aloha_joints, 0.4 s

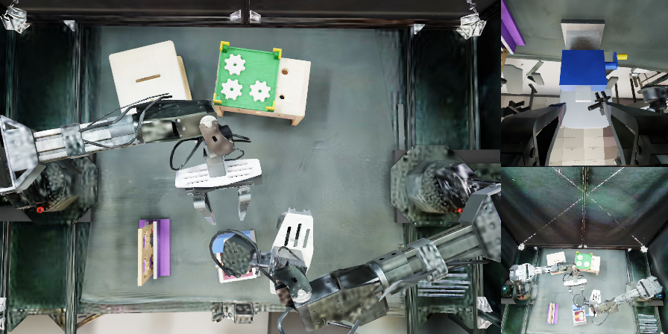R joints 22 10 -11 -22 96 30, -76 -79 232, 39 3 -92, -91 16 -38, 32. L joints 14 15 -1 -48 84 -78, -62 34 222, -74 -13 -66, 16 -99 1, 45. Camera -2 2 884, 6 -2 -100, 0 -100 2
[0.252, 0.254, -0.023, -0.845, 1.466, -1.357, 0.72, 0.379, 0.179, -0.189, -0.377, 1.676, 0.528, 0.51]

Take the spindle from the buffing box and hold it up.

[0.252, 0.252, -0.023, -0.847, 1.466, -1.357, 0.72, 0.496, 0.304, -0.260, -0.418, 1.683, 0.542, 0.51]
